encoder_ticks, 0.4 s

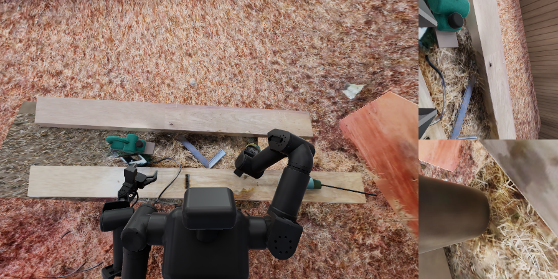R joints -111 -20 160 -128 -7 61 26, 410 -264 63, 46 -34 -82, 59 81 0, 21. L joints 52 9 41 -160 21 48 -32, 266 318 203, 80 -24 -55, -29 -96 -2, 107. Camera 64 -3 1202, 34 1 -94, 4 -100 0
789,1822,3871,593,1970,2747,2346,21,2642,2155,2518,227,2288,2590,1685,107

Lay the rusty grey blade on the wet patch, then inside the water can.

801,1810,3866,601,2001,2749,2365,0,2642,2155,2518,227,2288,2590,1685,107
